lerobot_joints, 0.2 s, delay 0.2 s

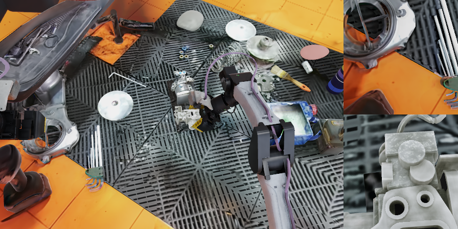R joints 12 154 138 -74 -52 -86, 469 -74 45, -18 77 -61, 98 17 -7, 65. L joints 14 79 99 -85 6 11, 275 361 306, 44 -1 -90, 3 -100 2, 94. Camera -2 -22 854, 51 3 -86, 6 -100 0
{"right_j1.pos": 12.4, "right_j2.pos": 154.5, "right_j3.pos": 137.8, "right_j4.pos": -74.0, "right_j5.pos": -52.3, "right_j6.pos": -86.1, "right_grip.pos": 69, "left_j1.pos": 13.8, "left_j2.pos": 78.6, "left_j3.pos": 99.3, "left_j4.pos": -85.1, "left_j5.pos": 6.5, "left_j6.pos": 10.7, "left_grip.pos": 100}

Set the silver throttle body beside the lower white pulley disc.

{"right_j1.pos": 12.3, "right_j2.pos": 151.1, "right_j3.pos": 139.1, "right_j4.pos": -75.2, "right_j5.pos": -53.3, "right_j6.pos": -85.4, "right_grip.pos": 26, "left_j1.pos": 13.8, "left_j2.pos": 78.6, "left_j3.pos": 99.3, "left_j4.pos": -85.1, "left_j5.pos": 6.5, "left_j6.pos": 10.7, "left_grip.pos": 100}
